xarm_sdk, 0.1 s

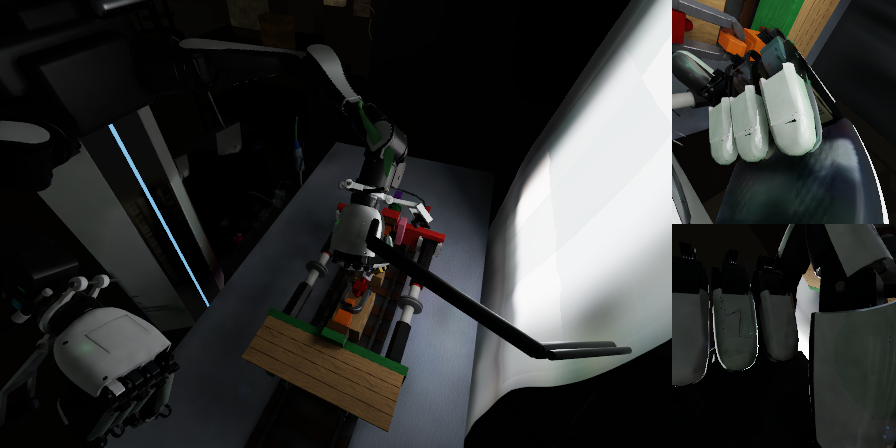R 355 -358 231, 20 0 -98, -97 -11 -20, 0, tips 39 81 64, 39 57 67, 23 74 8, 39 72 -5, 53 72 -17. L 491 51 163, -26 15 -95, 8 -98 -18, 10, tips 30 -92 70, 31 -54 71, 20 -74 9, 32 -73 -5, 47 -73 -20. Camera 619 -317 679, -32 60 -73, 88 47 0
right.set_servo_cartesian([355.5, -358.4, 230.8, -168.7, -1.1, -83.6])
right.set_gripper_position(0)
right.move_thumb(38.7, 81.0, 63.7)
right.move_index(38.6, 56.6, 66.9)
right.move_middle(23.4, 73.7, 8.3)
right.move_ring(38.7, 71.8, -4.9)
right.move_little(52.8, 72.4, -16.6)
left.set_servo_cartesian([491.4, 50.6, 163.0, -169.6, 13.8, 6.9])
left.set_gripper_position(94)
left.move_thumb(30.4, -91.8, 69.7)
left.move_index(30.8, -53.8, 70.8)
left.move_middle(19.5, -73.9, 8.9)
left.move_ring(32.0, -72.9, -4.8)
left.move_little(47.4, -72.7, -19.8)

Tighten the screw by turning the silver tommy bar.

right.set_servo_cartesian([355.5, -358.4, 230.7, -168.8, -1.0, -83.7])
right.move_thumb(38.8, 80.8, 63.5)
right.move_index(38.6, 56.5, 67.0)
right.move_middle(23.3, 73.7, 8.2)
right.move_ring(38.6, 71.8, -5.0)
right.move_little(52.8, 72.4, -16.7)
left.set_servo_cartesian([491.9, 54.9, 156.4, -168.2, 14.4, 6.8])
left.set_gripper_position(69)
left.move_thumb(30.4, -92.1, 69.8)
left.move_index(30.8, -53.5, 70.9)
left.move_little(47.3, -72.7, -19.9)
